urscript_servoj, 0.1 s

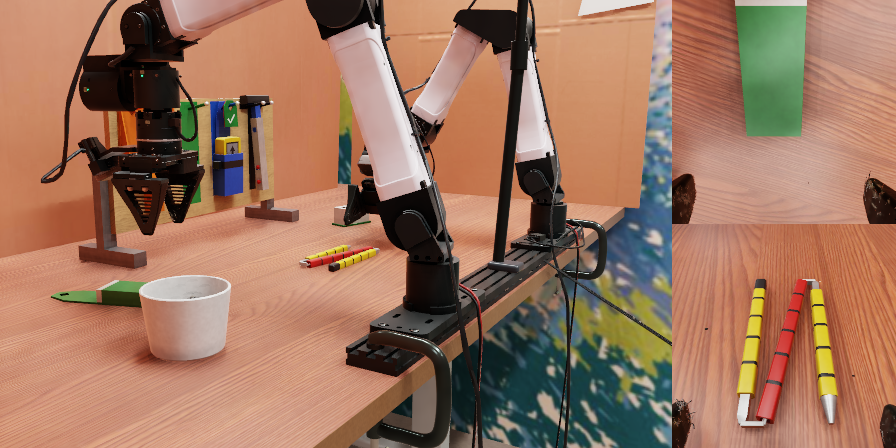R joints 6 103 44 -20 -62 -79, 272 -79 54, 1 89 -46, 100 -2 0, 92. L joints 15 109 90 -70 0 -4, 349 343 115, 1 0 -100, 33 -94 0, 77. Camera -320 965 277, 53 -83 -19, -84 -54 0
servoj([0.0985, 1.7960, 0.7618, -0.3470, -1.0764, -1.3840]) # right
rq_move(15) # right
servoj([0.2590, 1.9021, 1.5628, -1.2274, 0.0082, -0.0686]) # left
rq_move(54) # left

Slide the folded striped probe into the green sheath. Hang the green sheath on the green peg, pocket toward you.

servoj([0.2661, 1.9036, 1.5380, -1.2183, -0.0044, -0.0686]) # left
rq_move(53) # left
